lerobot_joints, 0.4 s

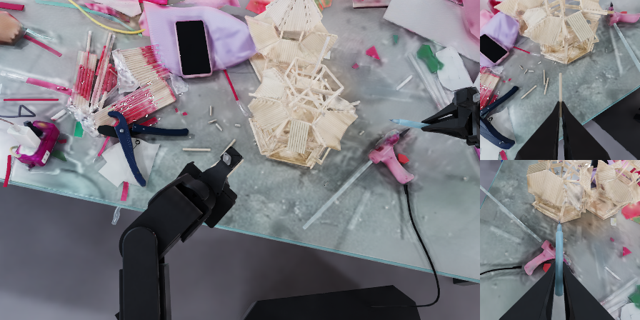R joints -33 24 25 -90 -44 51 68, 465 -84 135, 30 61 -74, 95 -24 19, 11. L joints 0 -46 8 97 45 -49 -51, 386 348 112, 56 -45 -70, -73 -67 -15, 3. Camera 152 368 699, 42 -9 -90, -10 -99 5
{"right_j1.pos": -33.3, "right_j2.pos": 23.7, "right_j3.pos": 25.4, "right_j4.pos": -90.1, "right_j5.pos": -43.8, "right_j6.pos": 51.0, "right_j7.pos": 68.3, "right_grip.pos": 11, "left_j1.pos": 0.1, "left_j2.pos": -46.5, "left_j3.pos": 7.8, "left_j4.pos": 96.9, "left_j5.pos": 45.4, "left_j6.pos": -48.8, "left_j7.pos": -51.1, "left_grip.pos": 3}

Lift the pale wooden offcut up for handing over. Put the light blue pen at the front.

{"right_j1.pos": -24.1, "right_j2.pos": 14.4, "right_j3.pos": 30.6, "right_j4.pos": -109.0, "right_j5.pos": -35.5, "right_j6.pos": 34.4, "right_j7.pos": 74.2, "right_grip.pos": 0, "left_j1.pos": 12.8, "left_j2.pos": -51.3, "left_j3.pos": 2.8, "left_j4.pos": 79.0, "left_j5.pos": 39.6, "left_j6.pos": -69.0, "left_j7.pos": -39.6, "left_grip.pos": 0}
